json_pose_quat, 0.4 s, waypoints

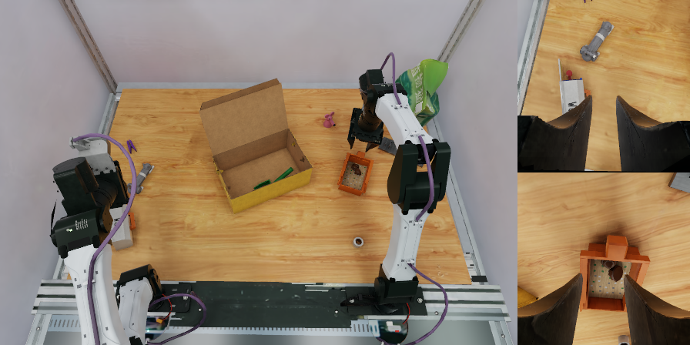R 436 -279 85, 23 -6 -97, -26 -97 0, 45. L 217 362 231, 80 14 -58, 18 -98 1, 23. Camera -162 10 956, 50 2 -87, 1 -100 -1
{"right": {"position": [0.436, -0.279, 0.085], "rotation": [0.017, 0.985, -0.128, 0.117], "gripper": 0.045}, "left": {"position": [0.217, 0.362, 0.231], "rotation": [0.038, -0.884, -0.082, -0.458], "gripper": 0.023}}

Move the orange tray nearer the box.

{"right": {"position": [0.444, -0.291, 0.072], "rotation": [0.024, 0.978, -0.166, 0.125]}, "left": {"position": [0.217, 0.362, 0.230], "gripper": 0.024}}
